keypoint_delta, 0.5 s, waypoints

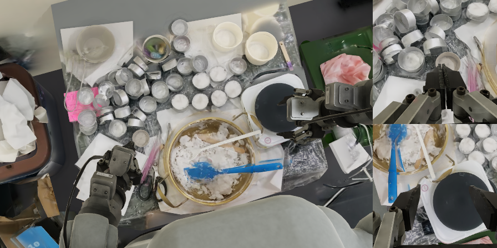R 190 1142 187, -48 88 4, 2 -3 100, 60. L -119 1234 146, 16 75 64, 97 0 -25, 1. Camera 1289, 0 99 15, 100 0 0

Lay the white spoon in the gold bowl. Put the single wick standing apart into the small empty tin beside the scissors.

R500500500500500495500500504 L518525517494498504502498501
